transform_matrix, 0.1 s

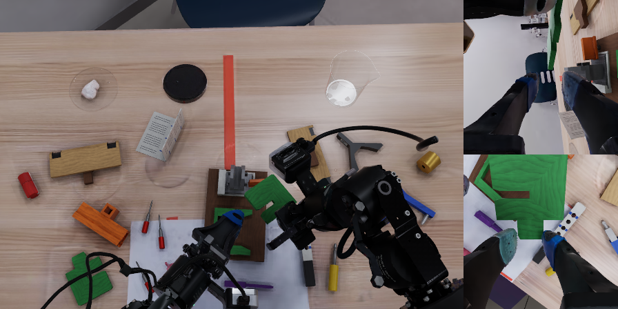R 269 -90 113, 9 31 -95, 57 -80 -21, 23. L 271 -11 121, 75 -62 -21, -16 13 -98, 21. Camera 125 2 814, 33 -1 -94, -3 -100 0
right matrix: 0.820 0.566 0.088 0.269 0.517 -0.797 0.313 -0.090 0.247 -0.211 -0.946 0.113; gripper: 0.023
left matrix: -0.637 -0.164 0.753 0.271 -0.771 0.134 -0.623 -0.011 0.001 -0.977 -0.212 0.121; gripper: 0.021

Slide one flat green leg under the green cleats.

right matrix: 0.816 0.570 0.098 0.270 0.518 -0.796 0.313 -0.090 0.256 -0.205 -0.945 0.117; gripper: 0.013
left matrix: -0.636 -0.146 0.757 0.277 -0.771 0.150 -0.619 -0.018 -0.023 -0.978 -0.209 0.119
